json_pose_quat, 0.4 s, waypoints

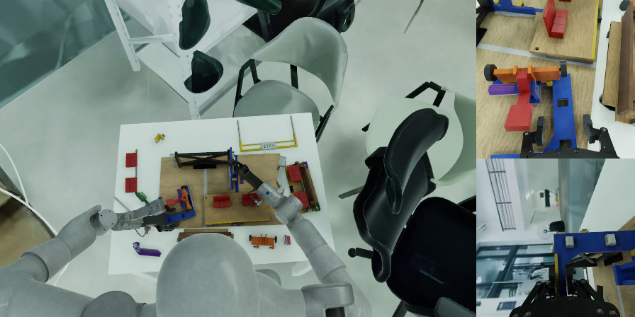R 506 -46 119, 73 68 0, 0 0 -100, 13. L 347 184 27, 18 -73 -66, -97 -23 -1, 52. Camera 18 -35 1278, 40 -2 -92, -7 -100 -1
{"right": {"position": [0.506, -0.046, 0.119], "rotation": [0.649, -0.648, 0.283, -0.279], "gripper": 0.013}, "left": {"position": [0.347, 0.184, 0.027], "rotation": [0.254, 0.713, -0.566, 0.327], "gripper": 0.052}}

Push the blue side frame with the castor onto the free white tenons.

{"right": {"gripper": 0.000}, "left": {"position": [0.349, 0.176, 0.020], "rotation": [0.256, 0.714, -0.565, 0.324], "gripper": 0.012}}
